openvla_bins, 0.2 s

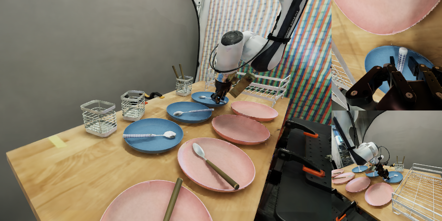R 276 -52 822, 15 57 81, -73 61 -29, 30. Camera 319, 3 -91 -42

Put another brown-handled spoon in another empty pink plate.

124 116 120 127 126 130 93
